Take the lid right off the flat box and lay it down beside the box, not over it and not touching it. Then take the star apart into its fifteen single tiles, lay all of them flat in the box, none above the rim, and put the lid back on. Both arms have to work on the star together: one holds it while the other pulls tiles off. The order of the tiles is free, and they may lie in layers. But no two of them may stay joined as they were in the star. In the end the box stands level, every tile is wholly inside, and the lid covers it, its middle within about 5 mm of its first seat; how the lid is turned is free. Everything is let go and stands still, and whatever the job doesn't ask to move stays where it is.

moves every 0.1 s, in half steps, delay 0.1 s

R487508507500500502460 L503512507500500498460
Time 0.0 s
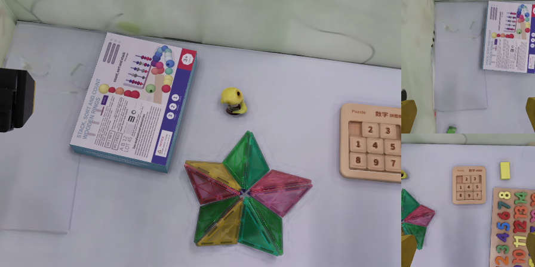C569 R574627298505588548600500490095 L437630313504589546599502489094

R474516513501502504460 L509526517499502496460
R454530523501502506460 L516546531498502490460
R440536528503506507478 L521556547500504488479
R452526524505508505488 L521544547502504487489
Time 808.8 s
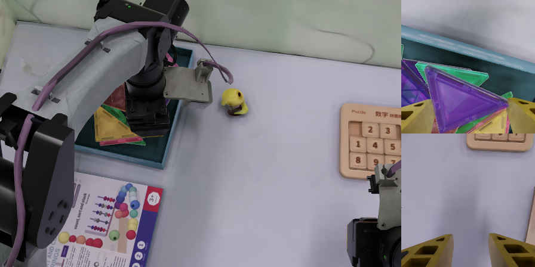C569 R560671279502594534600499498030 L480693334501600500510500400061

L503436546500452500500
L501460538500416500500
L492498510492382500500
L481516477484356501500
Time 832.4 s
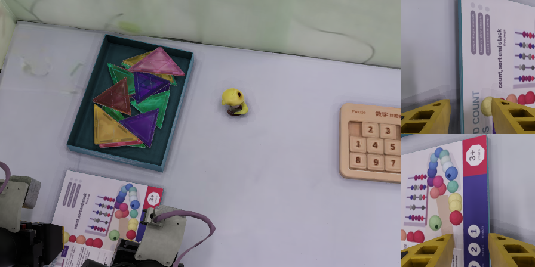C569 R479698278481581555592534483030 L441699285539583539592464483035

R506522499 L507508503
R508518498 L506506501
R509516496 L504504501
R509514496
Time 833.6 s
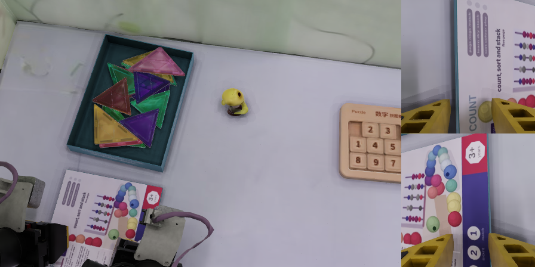C569 R478699279480580556592535483030 L442700285540583540592464483035

R499514494495498495500 L507502497
R499514496495498495500
R501512494495498497500
R500514492493498497500 L501502496
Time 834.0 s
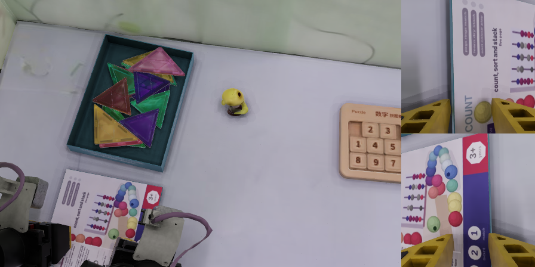C569 R478699279481580557592535483030 L443700285539583540592465483035

R500514492493498495500 L501502496
R500514492493498497500 L502502498
R500514492493498497500 L502502498
R500514492493498497500
R500514492493498497500
R500514492493498497500
R502506491493498497500
R504496491493498497500
R512498489493498497500
R518498488493498497500
R522498488493498497500
R522498488493498497500
R517498491494498499500
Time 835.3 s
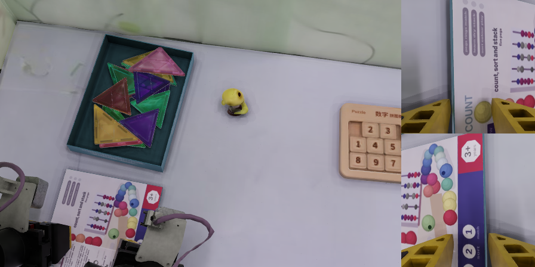C569 R480701278483581556593532483030 L443700285539583540592465483035

R506494497
R502496498
R500500498
hold
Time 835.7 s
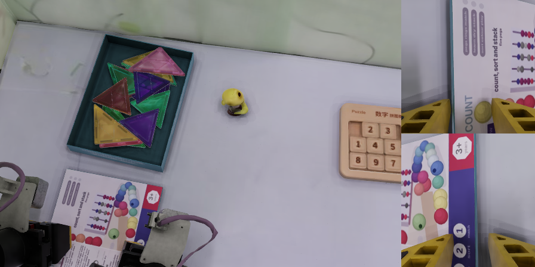C569 R480701278482581556593532483030 L443700285539583540592465483035

hold
hold
hold
hold
R503500495
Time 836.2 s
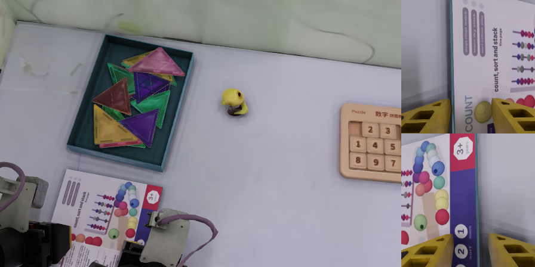C569 R480701278482581556593533483030 L443700285539583540592465483035

R503500495
R503500495
R503500495
R503500495
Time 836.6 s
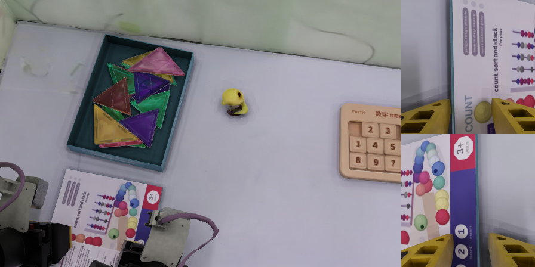C569 R480701278481581555593534483030 L443700285539583540592465483035

R504500497
R502500498
hold
R496500503
R491502506
R487502507
R483502507
R483502507
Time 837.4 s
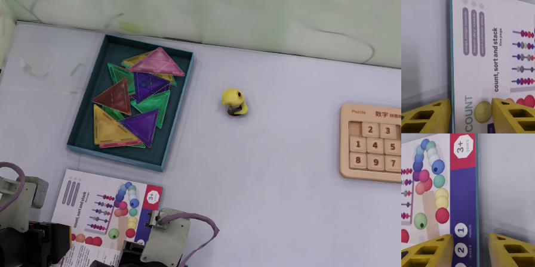C569 R480701278481582554593533483030 L443700285539583540592465483035

R485502507
R487502507
R487502507
R487502507
R487502507
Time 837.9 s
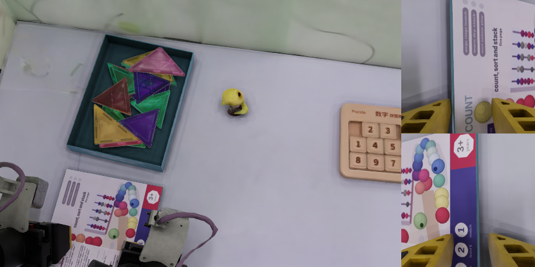C569 R480701278481582554593533483030 L443700285539583540592465483035

R489502506
R495502505
R497502505
R496502503
